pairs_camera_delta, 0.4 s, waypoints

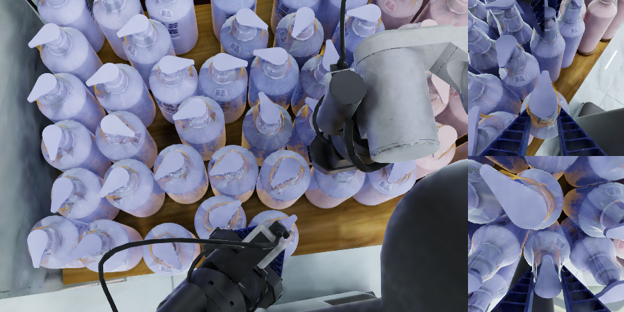R 167 16 799, 0 21 98, 98 -18 3, 35. L 58 119 789, 53 -40 74, 71 69 -14, 34. Camera 978, 0 -20 -98

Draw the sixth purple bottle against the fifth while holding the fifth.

R: position x=-2 y=-5 z=-8 rotation rx=+0.4 ry=-0.3 rz=+0.1 grip=-35 | L: position x=+1 y=-2 z=-1 rotation rx=+0.1 ry=+0.1 rz=-0.1 grip=-34
